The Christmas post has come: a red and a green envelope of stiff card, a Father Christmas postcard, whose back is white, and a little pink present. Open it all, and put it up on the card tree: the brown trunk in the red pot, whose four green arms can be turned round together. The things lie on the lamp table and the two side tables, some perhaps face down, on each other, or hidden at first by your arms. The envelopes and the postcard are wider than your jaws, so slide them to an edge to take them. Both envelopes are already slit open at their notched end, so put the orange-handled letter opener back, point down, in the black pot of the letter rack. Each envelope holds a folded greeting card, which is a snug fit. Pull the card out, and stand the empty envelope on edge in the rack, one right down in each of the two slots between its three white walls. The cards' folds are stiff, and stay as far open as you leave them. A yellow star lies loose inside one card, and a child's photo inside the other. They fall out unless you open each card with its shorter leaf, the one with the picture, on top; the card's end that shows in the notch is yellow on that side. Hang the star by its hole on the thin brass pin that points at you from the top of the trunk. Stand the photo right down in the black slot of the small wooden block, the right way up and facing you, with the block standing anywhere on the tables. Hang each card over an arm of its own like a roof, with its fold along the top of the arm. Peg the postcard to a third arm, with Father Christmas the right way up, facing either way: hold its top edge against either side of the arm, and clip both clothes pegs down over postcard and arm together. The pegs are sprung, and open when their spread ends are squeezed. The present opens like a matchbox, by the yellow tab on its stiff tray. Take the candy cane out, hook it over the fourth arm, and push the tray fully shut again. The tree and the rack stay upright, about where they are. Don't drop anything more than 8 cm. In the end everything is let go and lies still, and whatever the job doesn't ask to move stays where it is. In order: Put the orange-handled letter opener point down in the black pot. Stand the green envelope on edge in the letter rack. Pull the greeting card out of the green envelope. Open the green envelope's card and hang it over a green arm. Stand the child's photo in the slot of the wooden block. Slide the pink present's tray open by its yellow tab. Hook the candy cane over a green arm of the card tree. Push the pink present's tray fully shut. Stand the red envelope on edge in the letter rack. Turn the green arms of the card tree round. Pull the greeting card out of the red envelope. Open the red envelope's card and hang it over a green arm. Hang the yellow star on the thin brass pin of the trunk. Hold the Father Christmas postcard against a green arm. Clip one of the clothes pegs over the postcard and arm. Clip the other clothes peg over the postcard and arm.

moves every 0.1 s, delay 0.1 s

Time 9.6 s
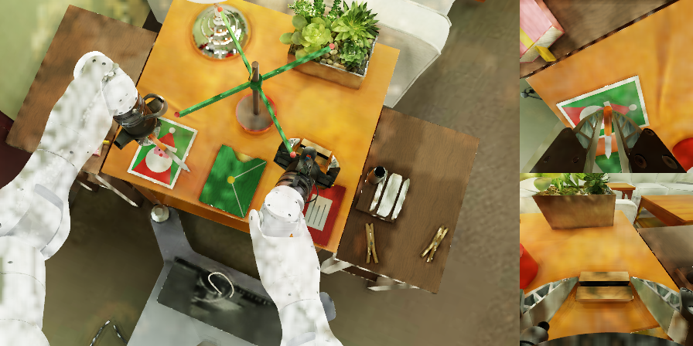C577 R533832339535565567589500454098e522748220 L435826346513599490567499574012e403728282

R502499500 L502499501
R502499500
R500492496 L511496490504503497490
R498484490 L522492480507506495490
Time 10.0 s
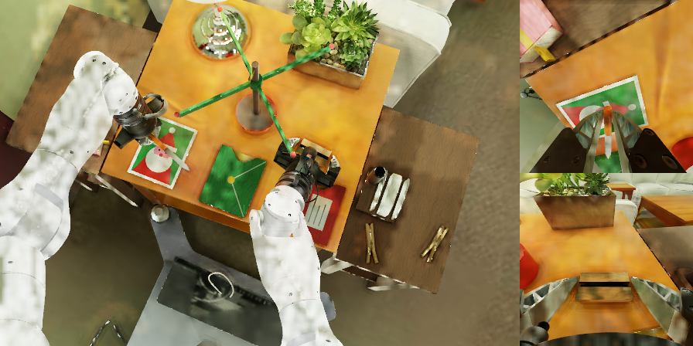C577 R533830338535565567589500454098e523749217 L438824344515599494569494573012e398729279

R496480489 L524493473508508495490
R493486485502497500466 L526492473509508495490
R491492481503494499466 L526490474510508495490
R491497477503492499479 L526490474509508495490
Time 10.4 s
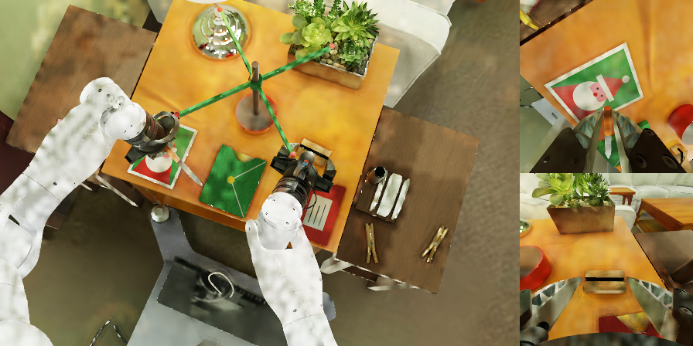C577 R530825333533564570590500457068e527751210 L447821336521598503574482565012e387732271

R487499475504490499500 L526489475509508496490
R486501473505488498500 L526488477510508496490
R485505472505489498500 L526488479510508496490
R484504472505489498500 L525488479510509497490
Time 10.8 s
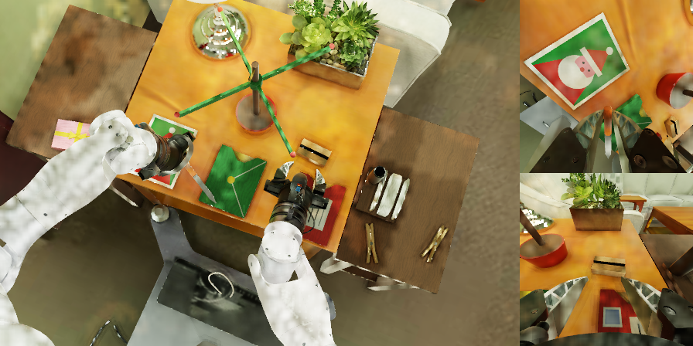C577 R525825324523558578596501471065e534753197 L458816328528595514579469553012e380733264

R480503470506488499500 L527487479510509497490
R482503472505489499500 L526488480509508497490
R481504472505489498500 L525487482509508497490
R478501473507488498500 L526485483510508498490
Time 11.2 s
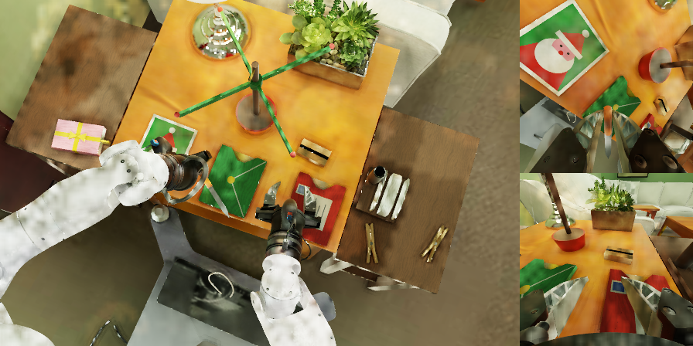C577 R517825314511550586599501487065e540752186 L468811321534591524583459539012e377734261

R479504472506489499500 L525486484510508498490
R479504472506490499500 L527486484510508498490
R477502472508490499500 L528486485510508498490
R476503472507490499500 L528485485509508497490
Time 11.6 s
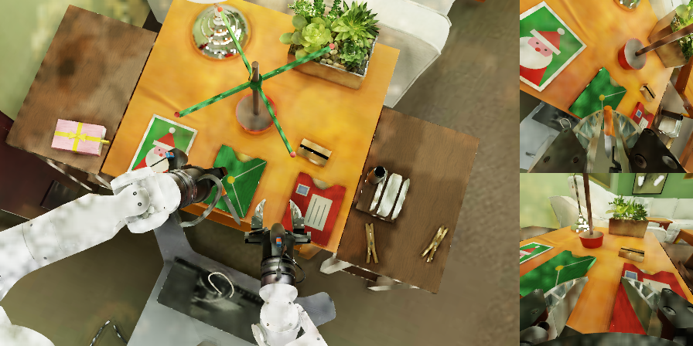C577 R507824303498539592600500502065e542750179 L478805316539586534585452522012e377735259

R478505471507491498500 L527485487509508498490
R478503472509491498500 L529485488510509499490
R479506473507492499500 L528485489510508499490
R490506483505491483500 L529484490511508499490
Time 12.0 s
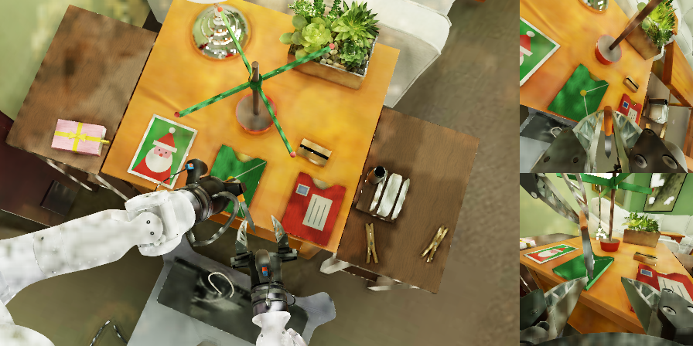C577 R497825293487528595599497515065e542749176 L489799312545579541586449506012e380737259

R499504494505489467500 L531483491512509499490
R503501500505491471500 L527486492509507499490e512509498
R503500501505491470500 L527486493509507499490e514510498
R502502500505490464500 L530484494512508499490
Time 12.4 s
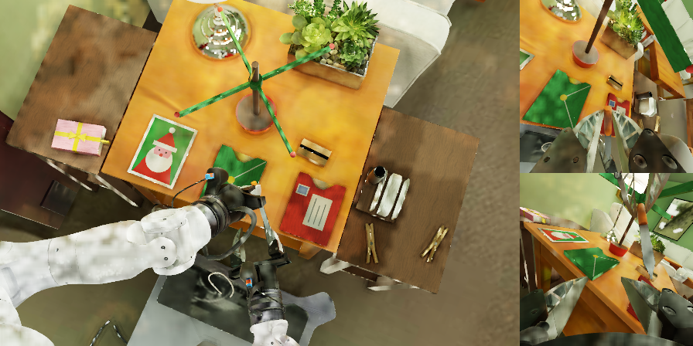C577 R496825292486528595580447527065e543749177 L501792309551571549585449486012e385740260

R501501500504492471500 L526487494510507499490
R501501500505491471500 L527487495510507500490
R502501500506489464500 L531486498512508500490
R503502500504492471500 L527488497509507500490
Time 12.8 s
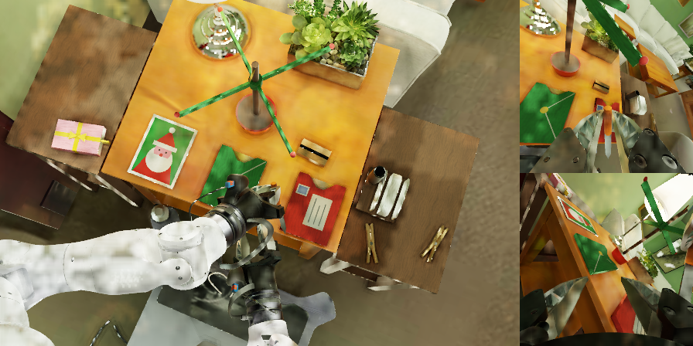C577 R496825292486528595544416531065e545749180 L512786308557562554582452470012e391742261

R502501500504492471500 L526490499510507501490
R501501500505489464500 L531487502513508501490
R501502500504491471500 L528489500510506500490
R492502489507493487500 L527491502510506500490e518505501
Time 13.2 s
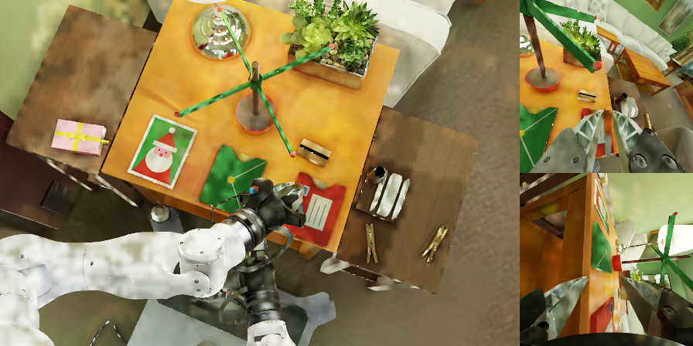C577 R496825292486528595505404529065e546748183 L522782308561555557580457457012e398744263

R481501477510492496500 L532490504513507500490e521505502
R482505476508493499500 L527492503510506500490
R485505478508494499500 L527494504510506501490
R484502478511494498500 L531493508513506501490
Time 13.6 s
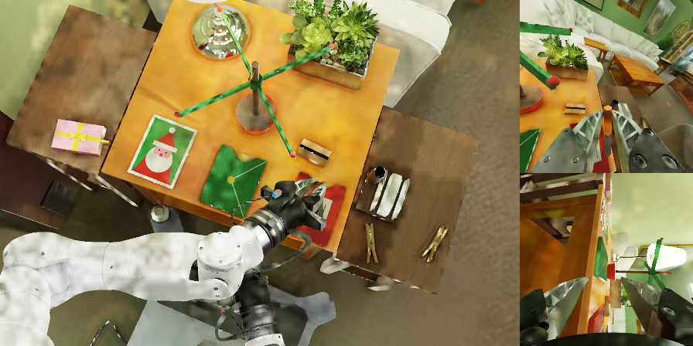C577 R489823285478514596500401514065e542750183 L533779310566546560575466444012e405745264

R485505478508495499500 L528494506511505500490
R493507488503498499500 L528496508511505501490
R500504497 L532497510512506501490
L530497509511505500490
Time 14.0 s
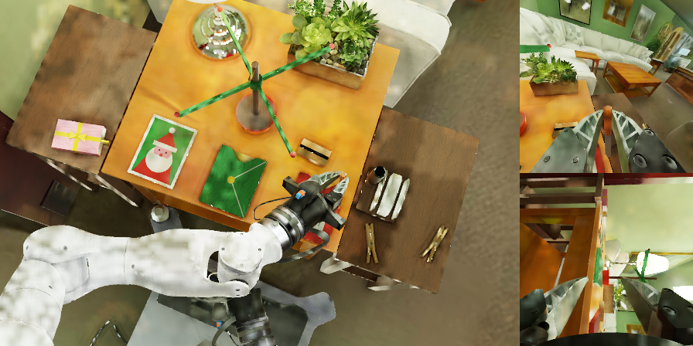C577 R485825279474507596498400506065e537753182 L547776313571535561570478432012e415744267

L528500511511504500490e524500500
L531501513512505501490
L530502513511504501490
L517501509507502500490
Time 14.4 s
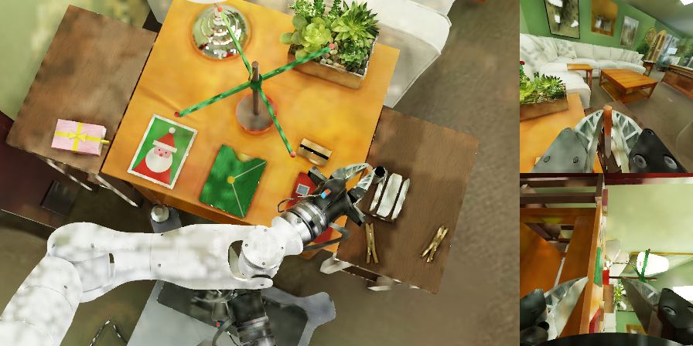C577 R485825279474507596498400507065e537753182 L558776317575526561566488425012e423743268

L514503507505502500490
L515503508506502500490
L516502508506501500490
L512503506505501501490
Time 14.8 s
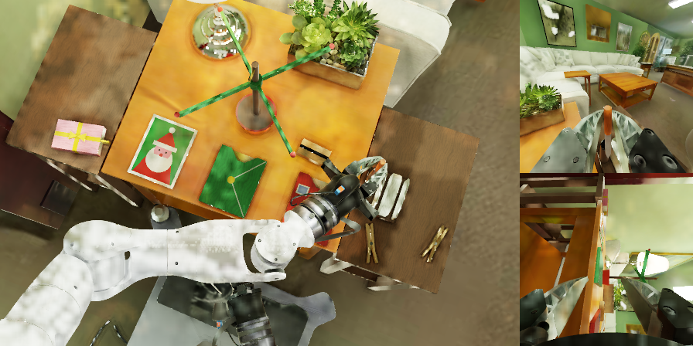C577 R485825279474507596498400507065e537753182 L564778320576521561564494423012e430742268

L510502505504501501490
L508501505503501500490
L508500503503501499490
L506501503
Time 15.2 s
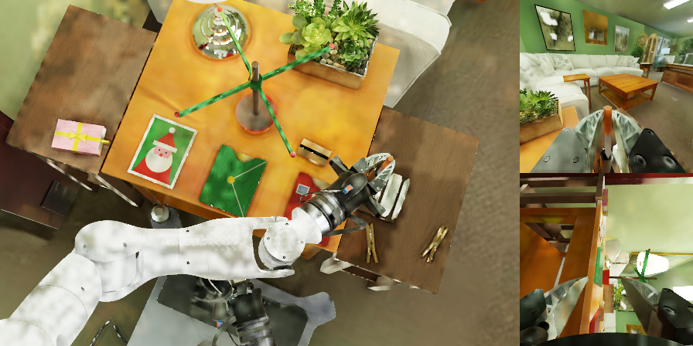C577 R485825279474507596498400507065e537753182 L567778322577518561563497422012e434741268

L506501502502501500490
L507500503503501500490
L506500503
L503500501
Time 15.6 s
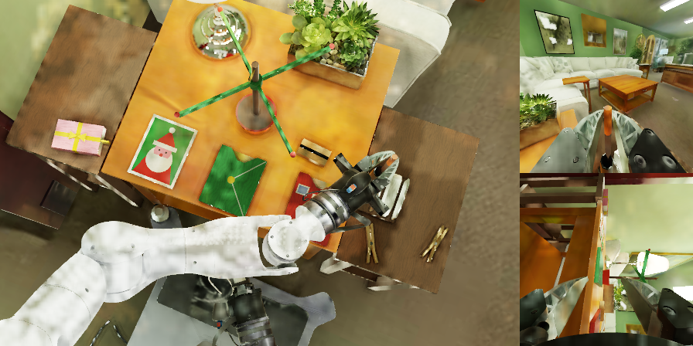C577 R485825279474507596498400507065e537753182 L569779323577517561562500422012e436741267

hold
hold
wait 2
L499506500
L498514500
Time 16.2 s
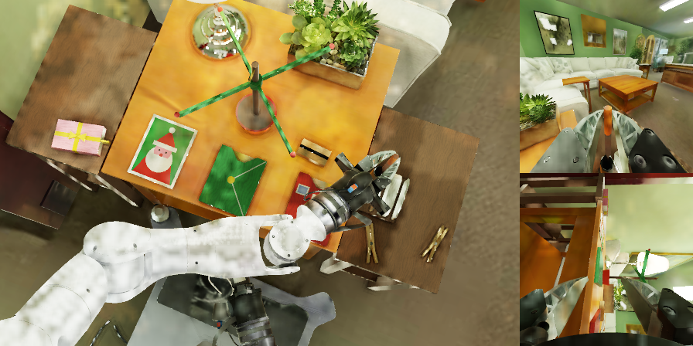C577 R485825279474507596498400507065e537753182 L569779323578516561562500421012e437741267

L497521500
L498522499
L498522500499500499490
L497523500498500497490
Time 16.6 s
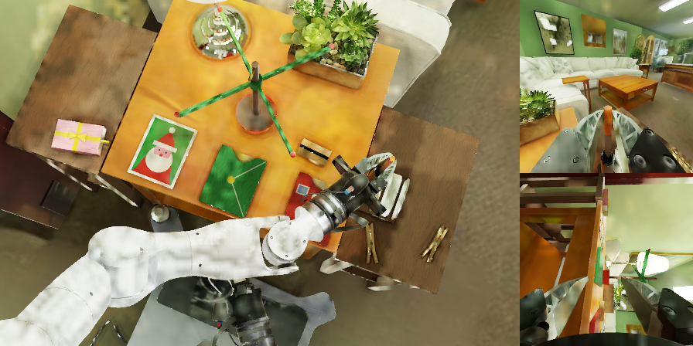C577 R485825279474507596498400507065e537753182 L569787323578515561562498421012e440742264

L495524501498500497490
L495521502498500497490
L495517502498499497490
L497511502
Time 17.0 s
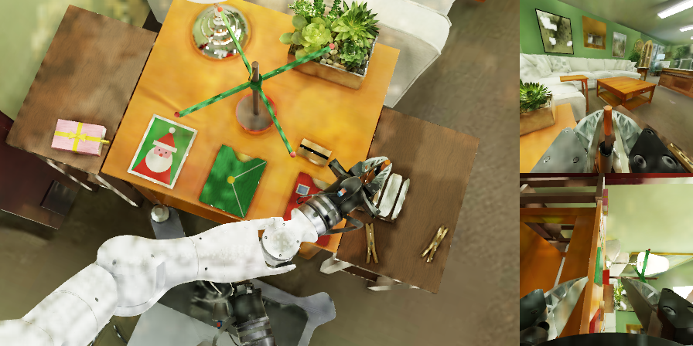C577 R485825279474507596498400507065e537753182 L568794323579512560561494421012e443743261

L498509500499499499490
L498507501499500498490
L497510501
L497510502498499499490
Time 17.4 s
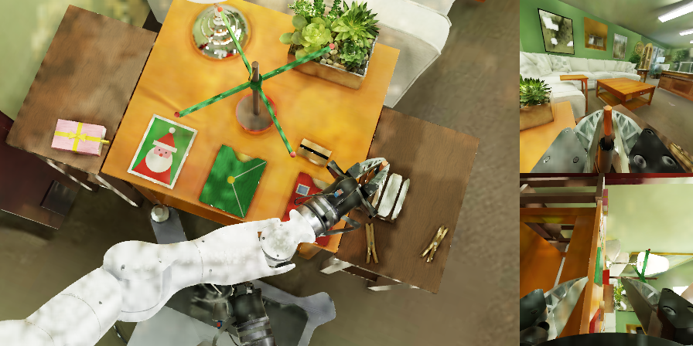C577 R485825279474507596498400507065e537753182 L567796323579511560561492421012e445743259

L498509500498499498490
L498509500
L497507501
L498503501
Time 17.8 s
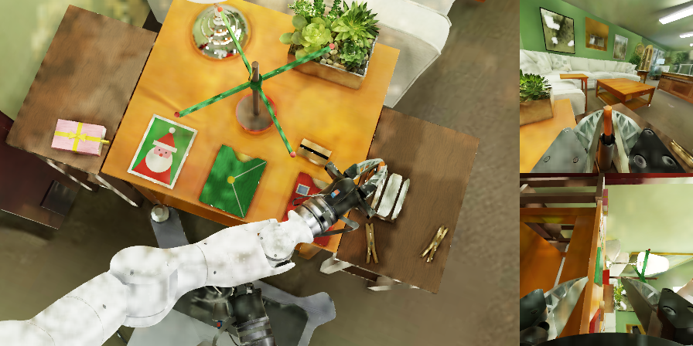C577 R485825279474507596498400507065e537753182 L567799323579511560561490421012e448742257

hold
L499502501
L499502501
hold
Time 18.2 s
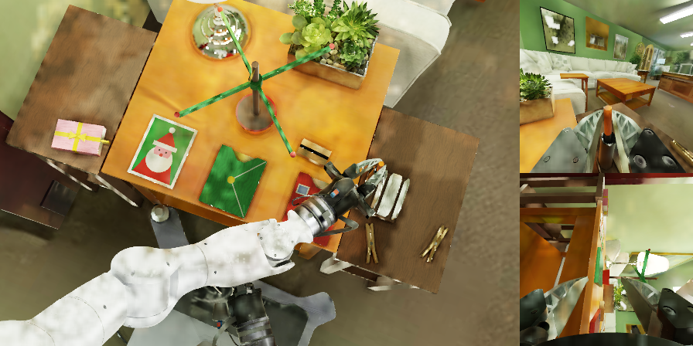C577 R485825279474507596498400507065e537753182 L566799324579511560561490422012e448742257

hold
hold
L500500499500500499525
L500500499500500499525
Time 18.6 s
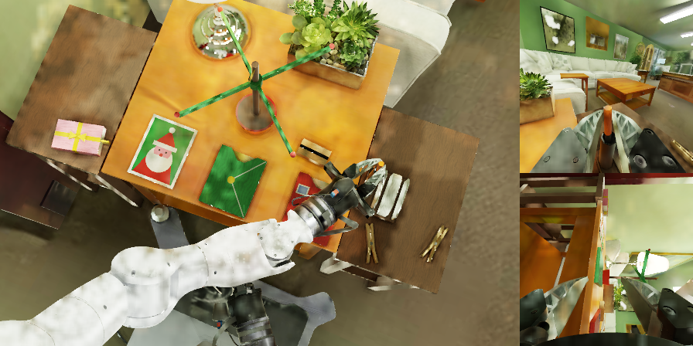C577 R485825279474507596498400507065e537753182 L567799324579510560561490422016e448742257

L499501500500500500520
hold
hold
hold
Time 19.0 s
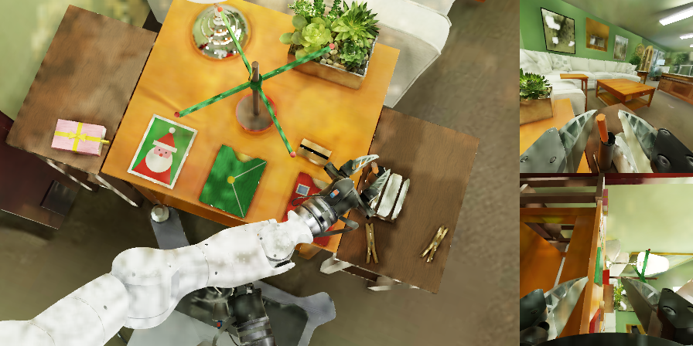C577 R485825279474507596498400507065e537753182 L567799323579510560561489422036e447743257

hold
L487500492499500501540
L475499483498500501540
L481499485499501501526
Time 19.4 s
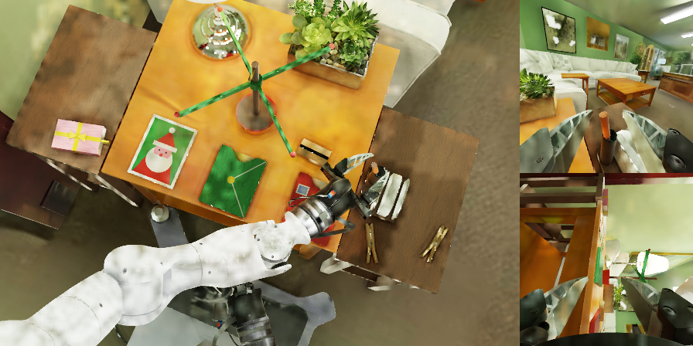C577 R485825279474507596498400507065e537753182 L561799322578512561562490422069e441744258

L482501487495500503507
L473502492492497506500
L468504494491497507500
L471501492491497506500
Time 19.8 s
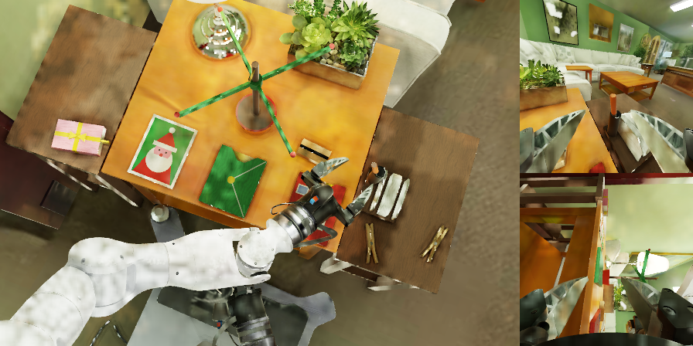C577 R485825279474507596498400507065e537753182 L549801318574526561566487426076e423747262

L468501493490496507500
L468503494490497507500
L469502494491497507500e471501496
L466503494490496508500e474501494
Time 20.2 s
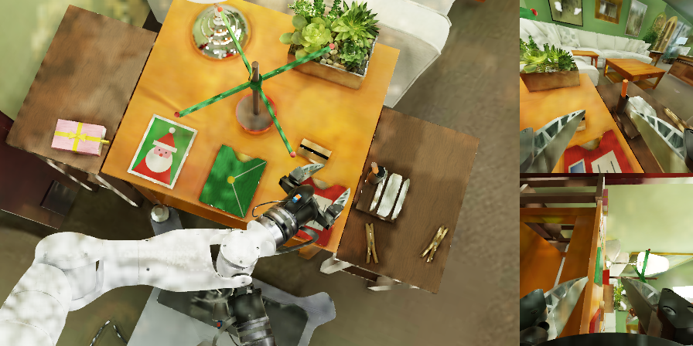C577 R485825279474507596498400507065e537753182 L538803316568541560570486430076e412746263

L468504494490495507500
L468503496491495507500
L467503495490496508500
L468503496491496508500
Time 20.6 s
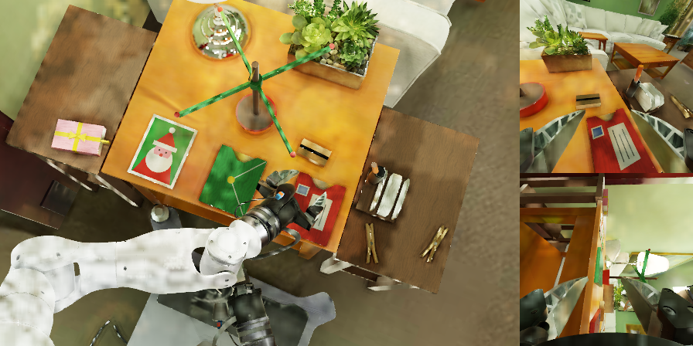C577 R485825279474507596498400507065e537753182 L524806314558558557576485437076e404746262

L468502497492495507500
L466504494491495508500
L467504495492495508500
L468503496492495508500e490501492
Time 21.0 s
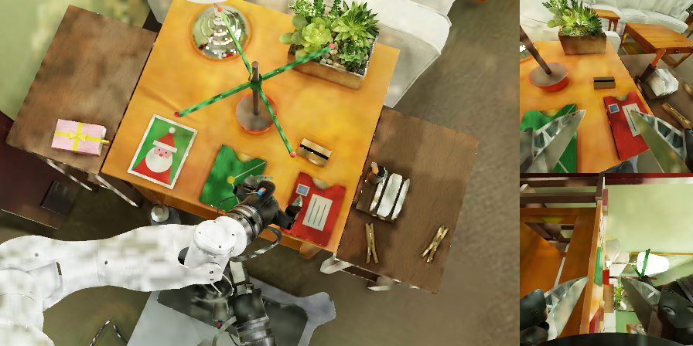C577 R485825279474507596498400507065e537753182 L508808311545572552583488445076e397745261

L466505495491495508500e491502491
L468504497491494508500
L467504497492494508500
L468503496492495508500
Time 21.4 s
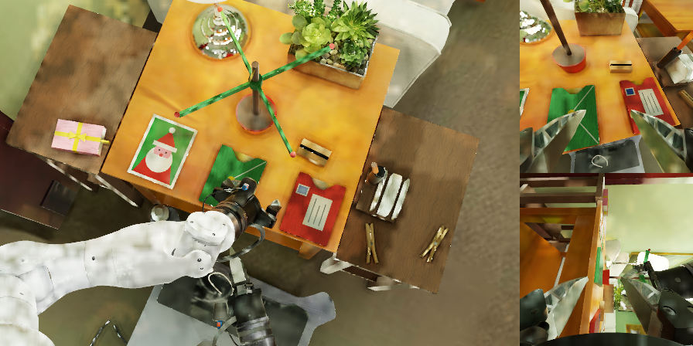C577 R485825279474507596498400507065e537753182 L495811309532584545588492453076e394745260

L469504496493495508500
L482501500496497505500
L486502499496497504500
L484502499496497504500
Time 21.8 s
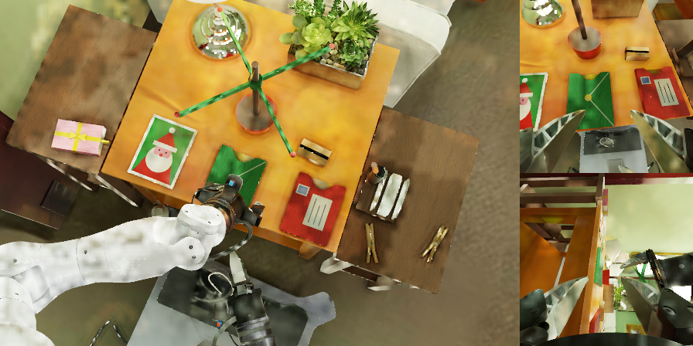C577 R485825279474507596498400507065e537753182 L486812308523589540591496458076e393744259

L485501499497497504500
L487502499498498503500
L490502499498498502500
L491501499498499502500
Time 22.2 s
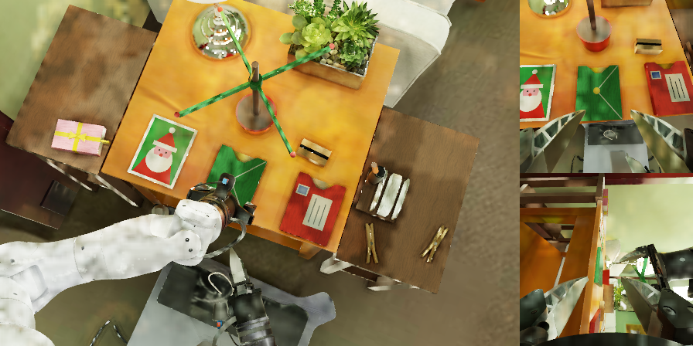C577 R485825279474507596498400507065e537753182 L481813307518591537592498461076e392744259

L493501499498499502500
L493501500498499502500
L493501500499499502500
L493500501499498502500
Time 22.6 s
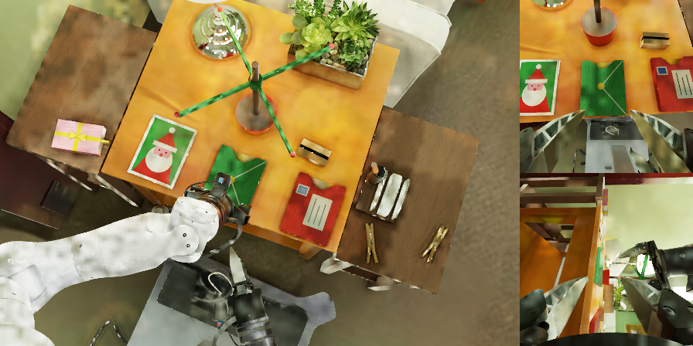C577 R485825279474507596498400507065e537753182 L479813307515592535592499462076e392744259

L495500500
hold
hold
hold
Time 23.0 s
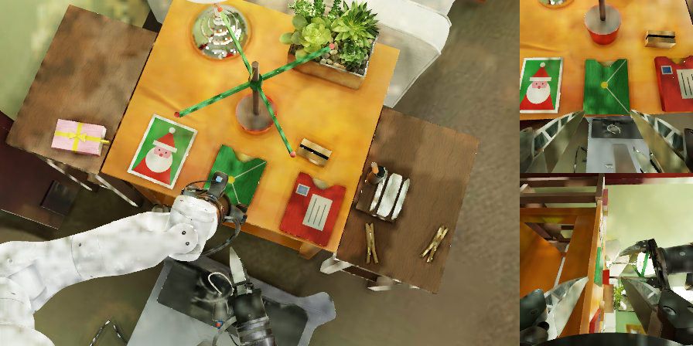C577 R485825279474507596498400507065e537753182 L478813307514593535593500463076e393744260

hold
L505505514499500500500
L510510527498500501500
L512510536498500501500
L508505522
L507505523498499501500
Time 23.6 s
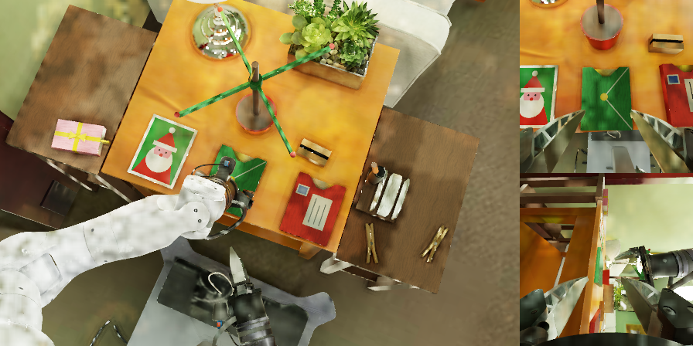C577 R485825279474507596498400507065e537753182 L481817317513594532593500463076e399743265

L512509527497500501500e522491521
L513510536498500501500e526488525
L507505524
L507506522499500501500
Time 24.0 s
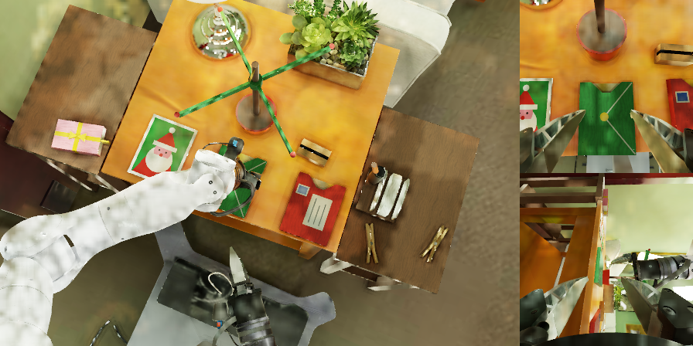C577 R485825279474507596498400507065e537753182 L485820327512595529593500463076e407740271

L511510527498500501500
L511510535498499502500
L507505523e520485517
L506507522499500501500e521483516
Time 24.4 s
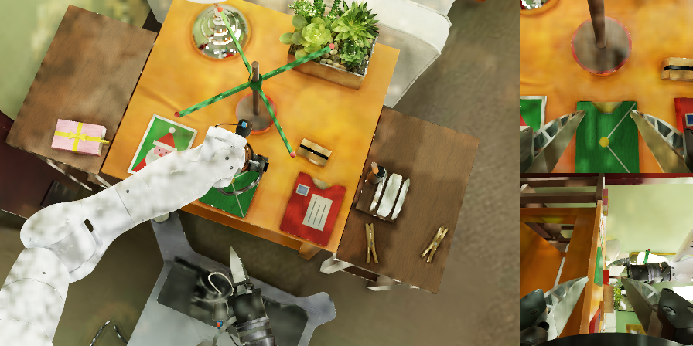C577 R485825279474507596498400507065e537753182 L490825337511596526593499463076e418736277

L508514527498501502500
L505510523
L501511511
L499517504
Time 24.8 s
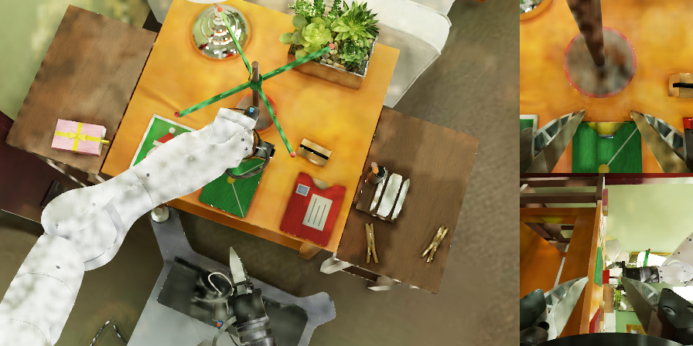C577 R485825279474507596498400507065e537753182 L492830344510597524593500463076e425732280

L497513495
L495503490
L494500483e479504499
L493501479e476504498
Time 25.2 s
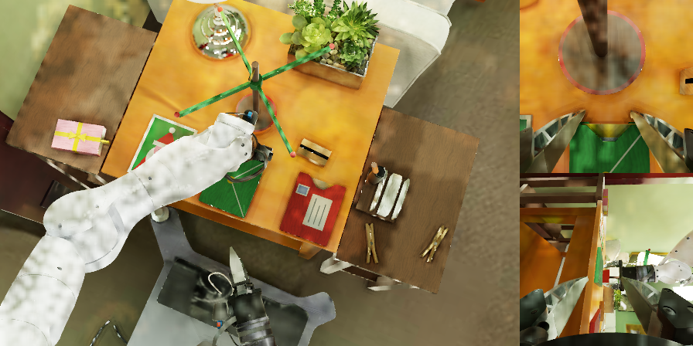C577 R485825279474507596498400507065e537753182 L490832340510597524593500464076e423733279

L491501479
L492502478
L494502481
L496501486
